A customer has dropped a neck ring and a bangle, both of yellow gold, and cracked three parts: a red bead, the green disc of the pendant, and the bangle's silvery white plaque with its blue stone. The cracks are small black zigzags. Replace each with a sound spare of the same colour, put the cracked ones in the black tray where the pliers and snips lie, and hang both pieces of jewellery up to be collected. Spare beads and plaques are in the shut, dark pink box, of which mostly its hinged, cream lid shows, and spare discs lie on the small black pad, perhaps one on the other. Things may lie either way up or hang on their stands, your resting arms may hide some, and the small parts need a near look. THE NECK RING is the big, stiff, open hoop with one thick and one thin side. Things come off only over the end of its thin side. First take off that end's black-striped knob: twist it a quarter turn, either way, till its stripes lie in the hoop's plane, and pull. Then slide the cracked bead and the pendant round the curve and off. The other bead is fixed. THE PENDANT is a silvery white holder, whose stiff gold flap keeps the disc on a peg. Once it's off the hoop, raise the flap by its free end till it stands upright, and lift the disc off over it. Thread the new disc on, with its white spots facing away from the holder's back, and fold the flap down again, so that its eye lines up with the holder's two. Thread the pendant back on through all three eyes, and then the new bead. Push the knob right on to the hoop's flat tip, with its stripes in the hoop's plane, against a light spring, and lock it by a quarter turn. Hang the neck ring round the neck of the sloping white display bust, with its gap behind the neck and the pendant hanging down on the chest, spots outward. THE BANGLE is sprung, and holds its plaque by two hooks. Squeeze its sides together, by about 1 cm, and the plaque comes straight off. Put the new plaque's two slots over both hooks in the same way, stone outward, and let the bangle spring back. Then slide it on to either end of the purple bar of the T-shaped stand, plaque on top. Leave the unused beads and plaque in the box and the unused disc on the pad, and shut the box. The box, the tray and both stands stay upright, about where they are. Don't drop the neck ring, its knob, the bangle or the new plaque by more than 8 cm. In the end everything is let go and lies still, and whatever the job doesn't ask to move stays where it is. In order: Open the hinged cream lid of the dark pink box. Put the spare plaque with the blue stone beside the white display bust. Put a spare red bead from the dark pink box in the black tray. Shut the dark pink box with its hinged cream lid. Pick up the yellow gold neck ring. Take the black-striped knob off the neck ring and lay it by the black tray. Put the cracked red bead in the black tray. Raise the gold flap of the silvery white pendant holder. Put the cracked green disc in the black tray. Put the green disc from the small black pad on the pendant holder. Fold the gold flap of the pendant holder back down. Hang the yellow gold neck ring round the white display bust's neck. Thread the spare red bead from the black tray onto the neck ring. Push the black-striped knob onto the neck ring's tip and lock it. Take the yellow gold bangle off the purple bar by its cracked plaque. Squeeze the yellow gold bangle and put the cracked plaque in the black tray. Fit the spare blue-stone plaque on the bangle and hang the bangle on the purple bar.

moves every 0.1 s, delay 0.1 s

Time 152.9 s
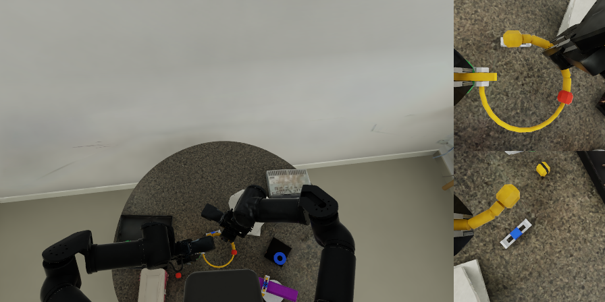C561 R502822332481598501546508589012e571719313 L473818316530594517522511403009e391731284

L500500497
hold
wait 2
R504500498499508500490 L500501498499504500492
R508501496499516500490 L501502497499507499492
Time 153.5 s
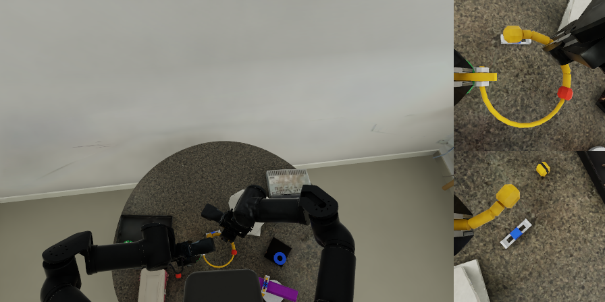C561 R502822332481598501547508588012e572720313 L473818314530594516521510403009e391731284

R511502495498519500490 L501502497500503499492
R510502492497519500490 L501503497501498499492
R509502492498519500490 L502503497501497497492
R509502491498519500490 L502502496501497497492
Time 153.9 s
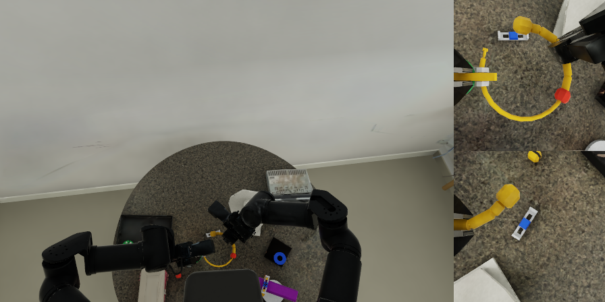C561 R505822331482598504569509572012e578723310 L474819314533593516519510402009e390731283

R508502490497519500490 L501502497501496496492
R508501491497519500490e519516485 L503503496501496495492
R507501490498519500490e518517483 L502503497501496494492
R506502488498520500490 L501503497501497494492
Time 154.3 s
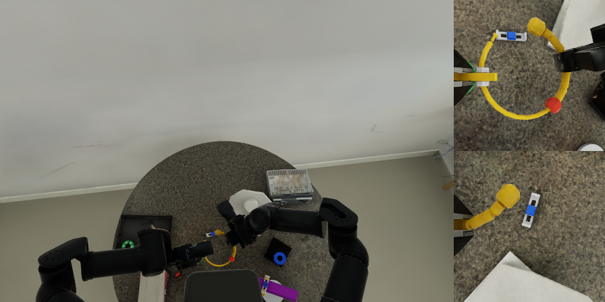C561 R508822328484599506586511550012e585728305 L475820313537591520525511404009e388732279

R505502487497519500490 L501504496501497494492
R505501488497519500490 L502504496501496494492
R504501487497519500490 L502504495500496494492
R503501486497519500490 L501504496500497495492
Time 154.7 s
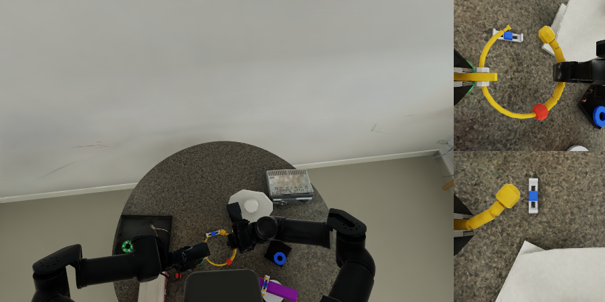C561 R510822324486599507596511524012e591733299 L476821312544587523531510405009e385733275

R502501486498519500490 L501503497501496495492
R502500487498519500490 L501503497501496495492
R501500486497519500490 L502503496500496494492
R500500486497519500490e504516483 L501503498500496495492
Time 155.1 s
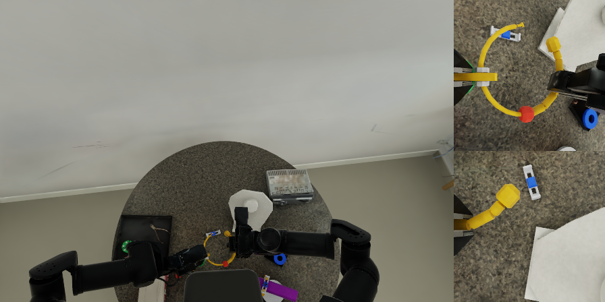C561 R511822320489599508599511496012e594738294 L477822311550583527537508407009e383733271

R499500486497519500490e502517483 L501504497500496495492
R499501486497519500490 L502503496500496495492
R498500486497518500490 L501503497500496495492
R496500487497518500490 L502503496500496495492
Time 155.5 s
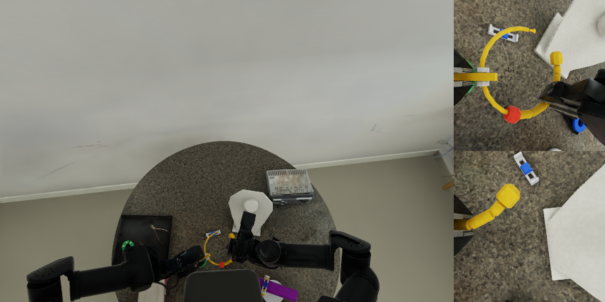C561 R511822316492599508594510469012e595743288 L478822310554578530542505410009e382734268

R495500488497519500490 L501503497500496496492
R494500488497519500490 L502503496500496496492
R496499492498511500490 L501502498500498498492
R496499492499509500490 L500502497499498498492
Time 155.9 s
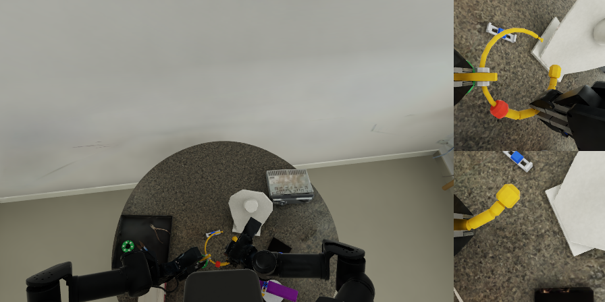C561 R510822313494600506583509445012e592749284 L479823309557575533547503412009e381735265

R496498494499512500490e493502503 L501501498500498497492
R495499492498512500490e492501505 L501502497500498498492
R495498494499510500490 L501502497500495498492
R494498494499512500490 L502501497499493497492
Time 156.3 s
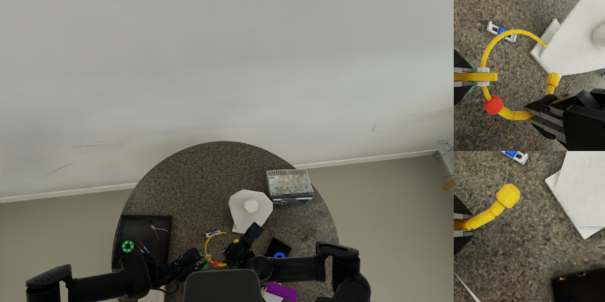C561 R509822311495600506573507432012e590750284 L479823309558573536551502414009e381736264

R494499493498512500490 L503502495499493497492
R495499495499506500490e493500505 L501502497500496499492e501506493
R498500498e498497506 L501501498
L502500499500500500514
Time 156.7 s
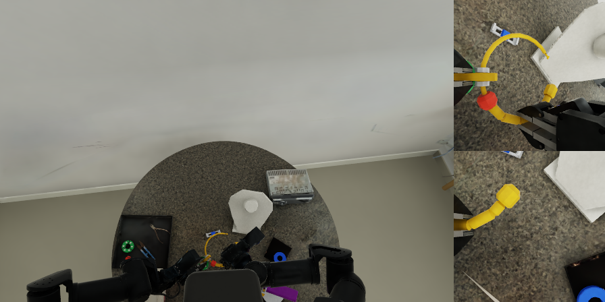C561 R507822309496600504564506424012e586752284 L480824308557572540557500418009e381737262

L502500499500500500514
L502500499500500500512
hold
hold
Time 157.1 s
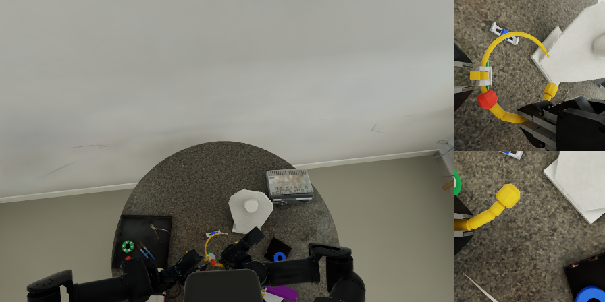C561 R507822309496600505564506424012e586752285 L480824308557572540557500418021e381737261

hold
hold
hold
hold
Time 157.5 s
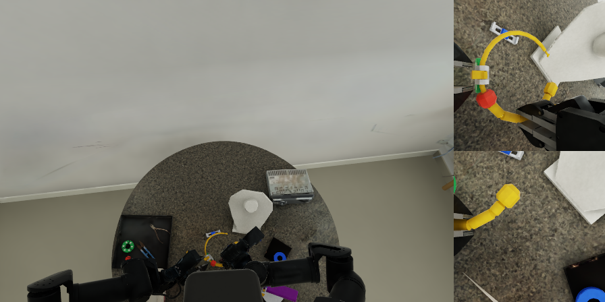C561 R507822309496600505565506424012e586752285 L480824308557572540557500418021e381738261

hold
hold
hold
hold
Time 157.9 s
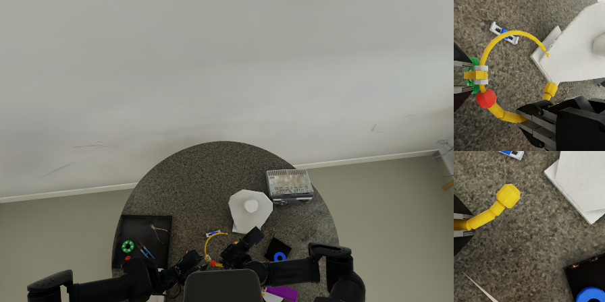C561 R507822309496600505565506424012e586752285 L480824308557572540557500418021e381738261

hold
hold
hold
hold
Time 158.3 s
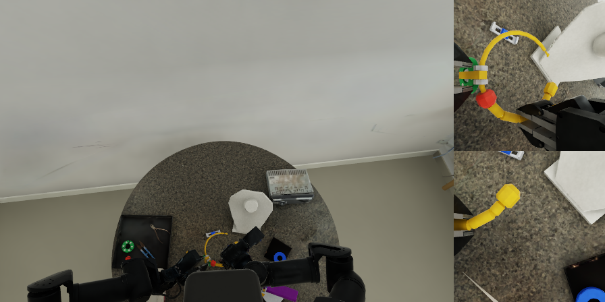C561 R507822309496600505565506424012e586752285 L480824308557572540557500418021e381738261

hold
hold
hold
hold
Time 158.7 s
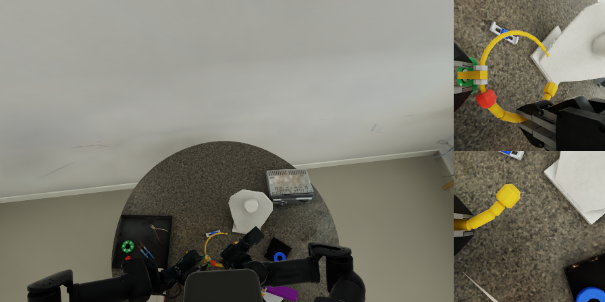C561 R507822309496600505565506424012e586752285 L480824308557572540557500418021e381738261

hold
hold
hold
hold
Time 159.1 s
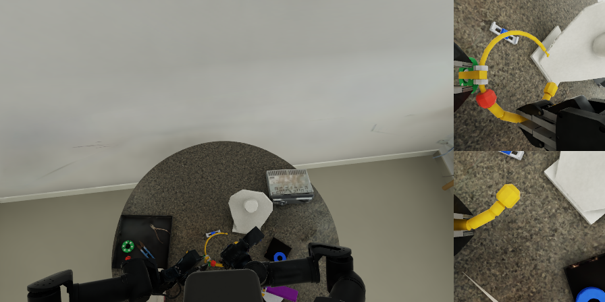C561 R507822309496600505565506424012e586752285 L480824308557572540557500418021e381737261

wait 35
L494493496500501500500
L488487492500503500500
L485490495501508503500
Re499492511 L486495498502513506500
Re499490513 L489499501503516507500
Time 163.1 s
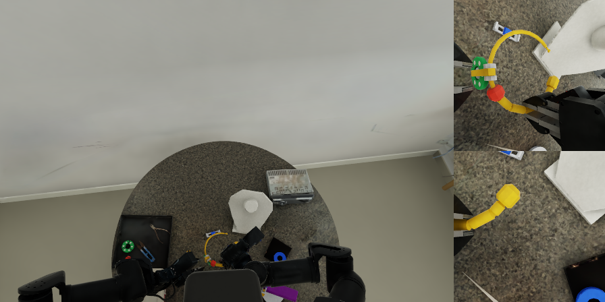C561 R507822308496600505564506424012e586752285 L477820305559573535550501413021e378733260

R500498503 L490501502504517507500
R499499503500494500490 L491503503504517507500
R498501504500488500490 L490504503503517508500
R501501510502484500490 L490504503503517508505
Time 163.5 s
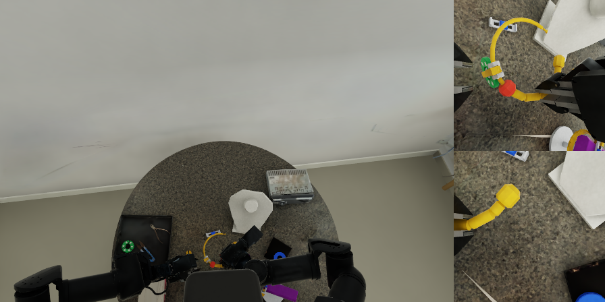C561 R506822309495600505570507428012e587749288 L473821305559577524526509404021e378730263

R502501511503482500490e506478518 L492503503503518507505
R502501511502482500490e505476519 L491504503503518507505
R502499513503482499490 L492503503503517507500
R502500513503482500490 L492503503503517507500e502500505
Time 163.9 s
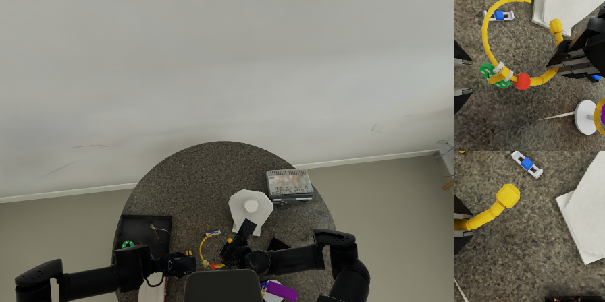C561 R505822312493600506586509450012e589743293 L470823305555583512499514401026e378728266

R501501512502482500490 L492503503503518507500e502500505
R502501512502483500490 L492503503503517507500
R501500512502482500490 L492503502503517507500
R501500511502482500490 L492504502503518507500
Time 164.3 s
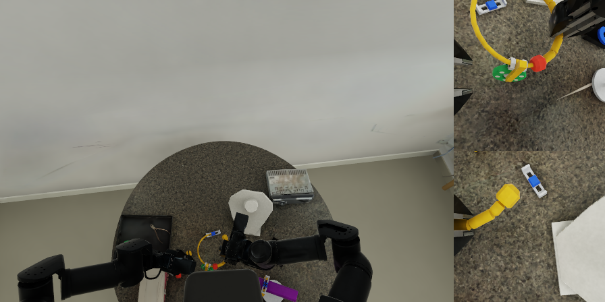C561 R505822315491599507597511476012e589737297 L467824305548588502473517405027e379728269

R500499512502483500490 L491504503503518507500
R500499511502484500490 L491504503503517507505
R499499510502486500490 L491504503503517507505
R499500509501487500490 L491504502502518507500
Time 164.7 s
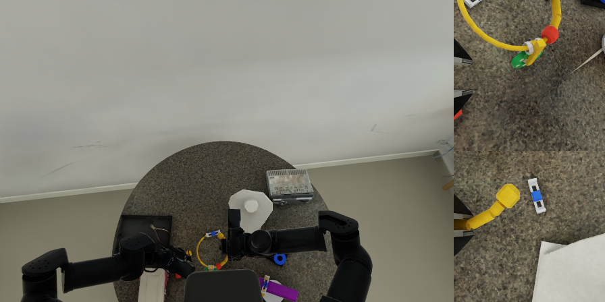C561 R505822319489599508599510502012e588732301 L464825306539592494448517416029e381727273

R499500507500488501490e495493507 L491504503502518507500
R500499508501488501490e496493506 L491504504503518507500
R498499508501488501490 L491504503503518507500e505502508
R497498508501486501490 L491505502503518507500e506502507
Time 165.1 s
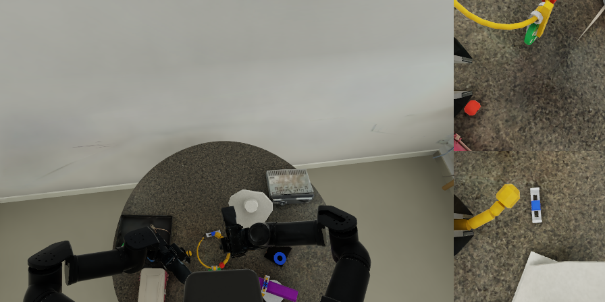C561 R504822321488599508597510522012e586730304 L460827306527596488426513434031e383726277

R498498509501485501490 L492505503502517506500
R499499510501483500490 L492505502501517506500
R498499511501482500490 L491505504502517506500
R497498511501483500490 L492505503501515505505
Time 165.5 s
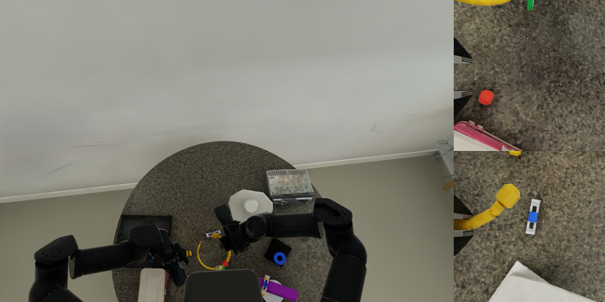C561 R504822324486599507588509546012e582726307 L457829306516598485411507455031e386727281

R498497510501483501490e488490508 L492506502500513504505
R498497509501482501490e489490507 L493506503500511503500
R497497509500483501490 L494506502500509503500
R496497508500486501490 L494507502499510503500
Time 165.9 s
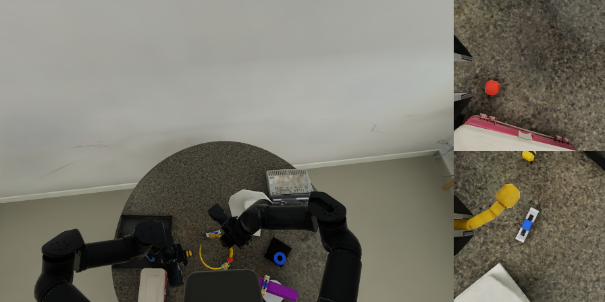C561 R503822328484599506572508569012e577723310 L455831306508598483404503471035e389727285

R498497506500490501490 L494507501498510502500
R499498503500492501490 L494507503498509502500
R499498503500493500490 L495507503498508501500
R499498501499496500490 L497504503499505501500
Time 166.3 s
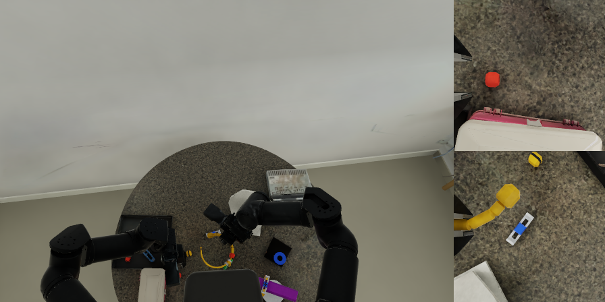C561 R502822331483598506560506580012e574720312 L453834306504598479401501485035e393727288

R498497502499493501490 L497502502
R499498504499488501490 L498500501
R499498504499489500490 L498500501
R499497502499495500490 L498500501
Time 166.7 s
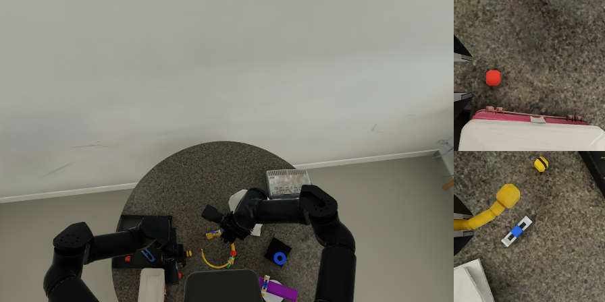C561 R502822332482598504548505587012e571718314 L453835307503598479401500487035e394727290

R500498499e501499500 L498500501
R501498498e503500500
R500499496
R500499497
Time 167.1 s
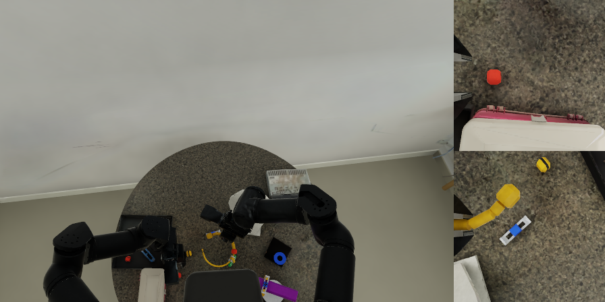C561 R502822333483598504545504589012e571718314 L453835307503598479401500487035e394727290

R499498497
hold
hold
hold
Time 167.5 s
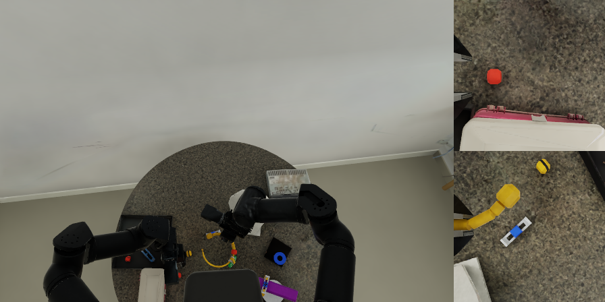C561 R502822333482598503546506589012e571718314 L453835307502598479401500487035e394727290

hold
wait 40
L501509489
L503518479
L503522476
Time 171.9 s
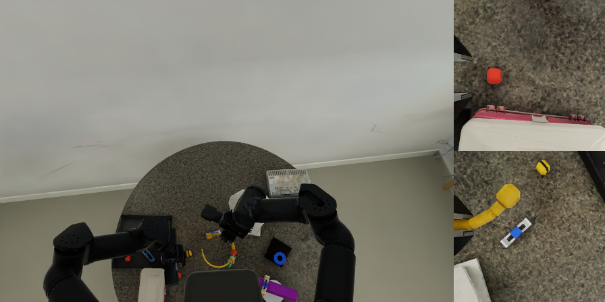C561 R502822332482598503546506589012e571717314 L453837306502598480401500487035e394728289

L503520484
L503513493
L502508495
L502504498
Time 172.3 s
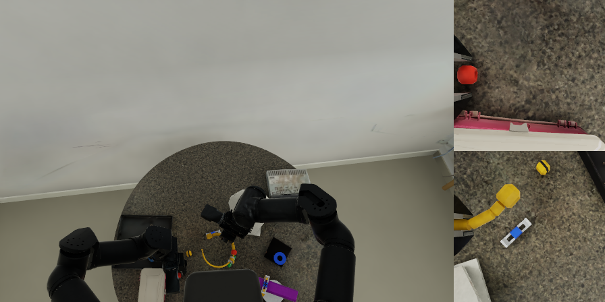C561 R502822332482598503546506589012e571717314 L453843301502598479401499487035e395732288

L502502498
L502501499500500499482
L502501499500500499482
L501500499500500500486
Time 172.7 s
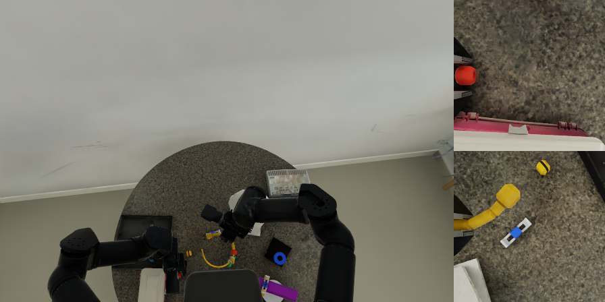C561 R502822332482598503546506589012e571717314 L453844300503598479401500487026e395732288

hold
hold
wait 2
L502487501500500500507
L502474502501499499500
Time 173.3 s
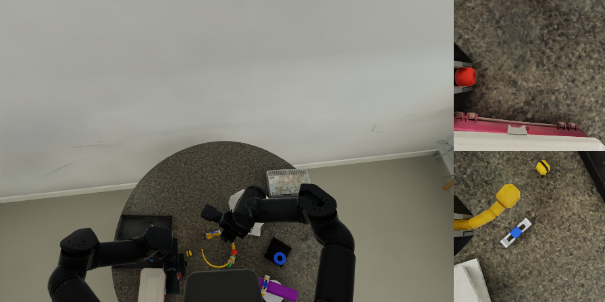C561 R502822332482598503546506589012e571717314 L453843300502598479401499487021e395731288

L510468517504498496500
L516468527505497494500
L522468535506497493500
L523469538507497492500
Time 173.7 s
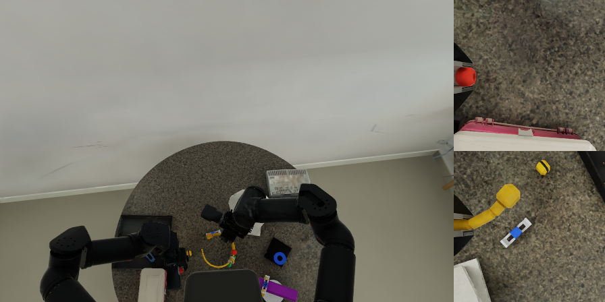C561 R502822332482598503546506589012e571717314 L458832305508598483401506485021e392727288

L525470540508496491500e499496502
L524470539508496491500e500497502
L521479528505497494500
L517488518503499497500
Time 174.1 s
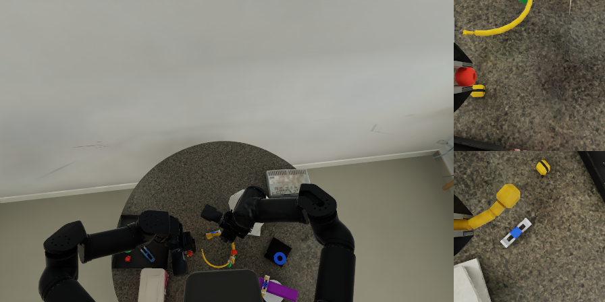C561 R502822332482598503546506589012e571717314 L467821319520598493403518481021e392725289

L515493512
L509495508501499499500
L508497506
L508499505
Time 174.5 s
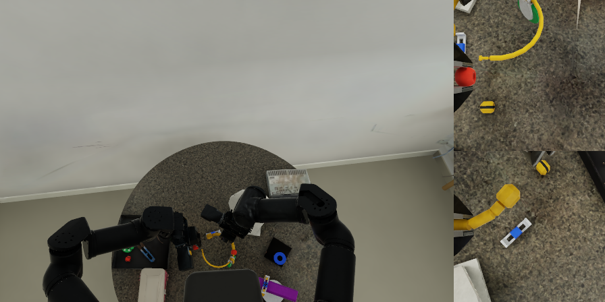C561 R502822332482598503546506589012e571717314 L472819323522597495404521481021e394725291

L509500504
L508500503
L507500503
L507500503
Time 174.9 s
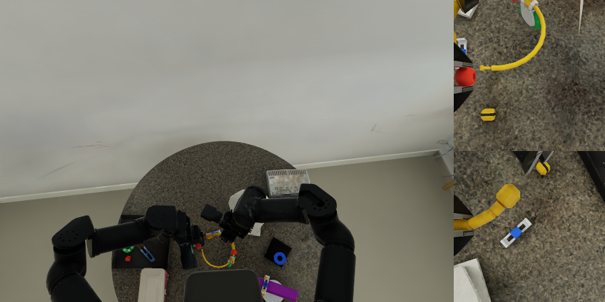C561 R502822332482598503546506589012e571717314 L475819324522597495404521481021e396726292

L507500503
L505499502
L502499501
hold
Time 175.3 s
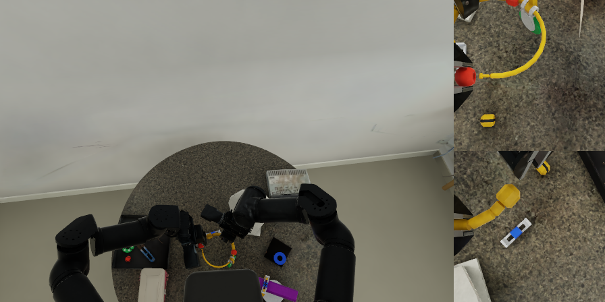C561 R502822332482598503546506589012e571717314 L477819325522597495404521481021e398726293

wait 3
L500499499
L500498497501500499500
L500499495
L501500494
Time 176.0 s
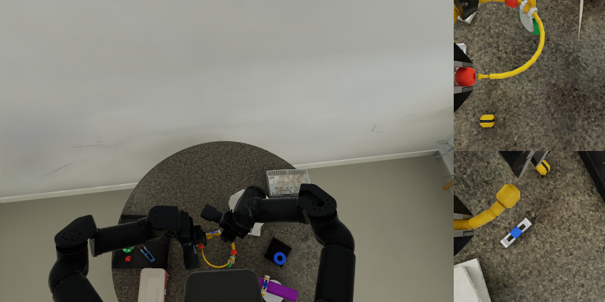C561 R502822332482598503546506589012e571717314 L477819324523597496404522481021e397726293

L501501494
L501501494
L500502493
L501502492
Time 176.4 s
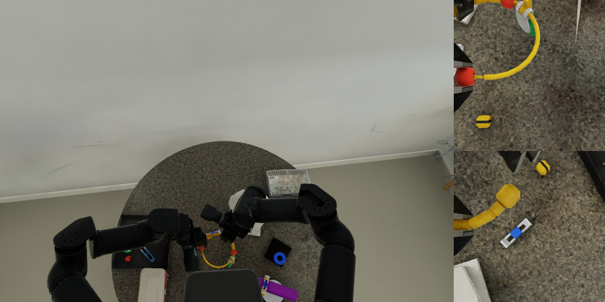C561 R502822332482598503546506589012e571717314 L478819322523597496404522480021e396727292

L501502491
L501501492
L501501492
L500501495
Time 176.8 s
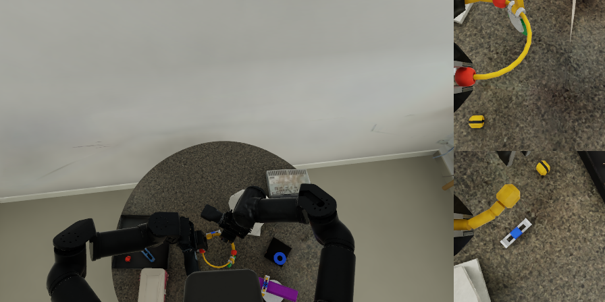C561 R502822332482598503546506589012e571717314 L478819320523597496404522480021e396727291

L500501496
L500501497
L500501497
L500501497
L500501497
L500500500
hold
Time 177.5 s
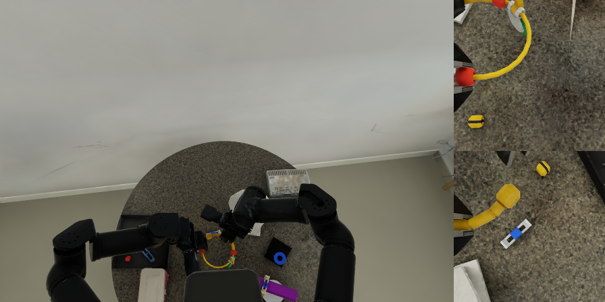C561 R502822332482598502546506589012e571717314 L478819319523597496404522481021e396727291

hold
L500499502
L500499502
L500499502
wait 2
R503501500499505500490 L502501496501499500500
R505501500498510500490 L504502491501498500500
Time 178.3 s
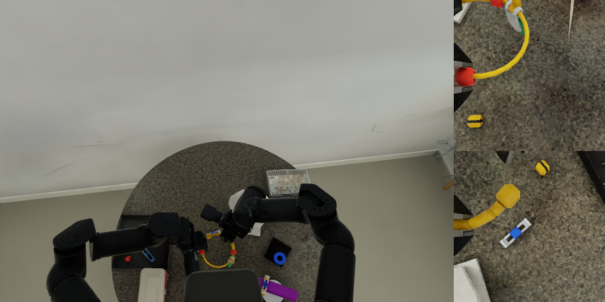C561 R502821332482598503547506588012e571718314 L478819319523597496404522480021e395728291

R507502499498515501490 L505503488501492498500
R507502498497517501490 L503503490501486497500
R506503495496518501490 L503503491501483497500
R505502496497518501490 L503503492502482497500
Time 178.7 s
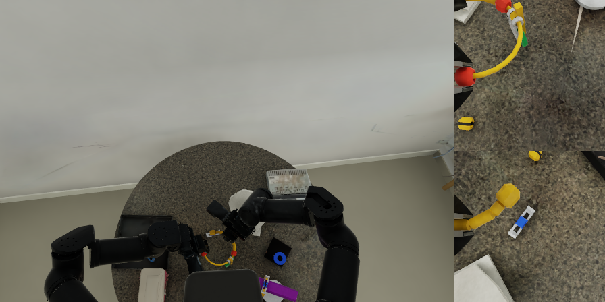C561 R505822333483598504565508576012e575720312 L480820317525597502409525467021e394730287

R505502495496517501490 L505502492502482496500
R504502494496517502490 L506502491501483496500
R503501495497518502490e515515488 L506503493501483497500
R503501493496518501490e515516487 L506503493501482497500
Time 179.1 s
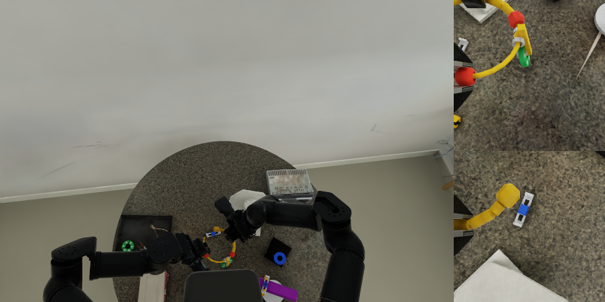C561 R508822332483598505582511557012e580724309 L481820316527595513422530446021e392735282

R502502492496518501490 L509502492500482497500
R501501493497517502490 L509502492500483497500
R500501494498510502490 L507501494500491498500e506516490
R499500494497509501490 L507502495500492498500e507515490
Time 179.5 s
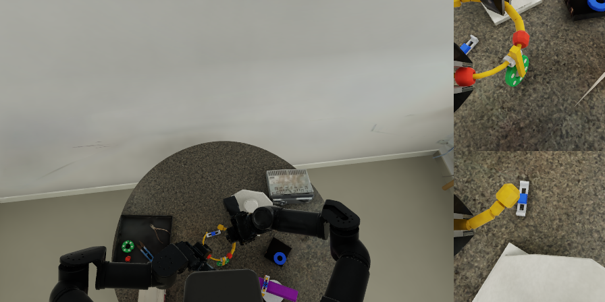C561 R509823331484599505593513535012e586729304 L484821314526594521438533429021e395742279

R499499495497512501490 L507502498500487498500
R499500495498511501490 L508501496500489498500
R498500494498510501490 L507500496501488498500
R497500495498510501490 L506501498501484498500
